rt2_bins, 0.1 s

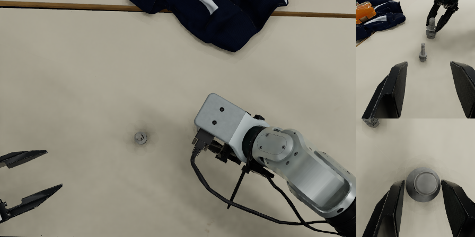R 309 -43 40, 31 52 -80, 85 -52 -1, 36. L 247 188 137, 37 -86 -35, -92 -40 1, 43. Camera 241 10 683, 13 0 -99, -3 -100 0

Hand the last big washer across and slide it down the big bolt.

0 128 128 129 128 128 128 99 128 128 128 128 128 128 121
